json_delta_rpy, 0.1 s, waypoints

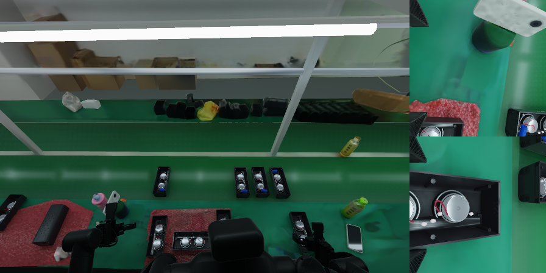R 249 -489 39, 62 -4 -79, -5 -100 0, 108. L 287 528 175, 42 5 -91, 11 -99 0, 108. Camera -75 70 1246, 69 0 -73, -3 -100 -3

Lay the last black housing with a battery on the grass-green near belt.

{"right": {"position": {"x": 4.4, "y": -1.2, "z": -7.2}, "rotation": {"roll": 0.0, "pitch": 0.0, "yaw": -0.1}, "grip": 0.75}, "left": {"position": {"x": 0.2, "y": 0.4, "z": 0.4}, "rotation": {"roll": 0.0, "pitch": -0.5, "yaw": 0.0}}}
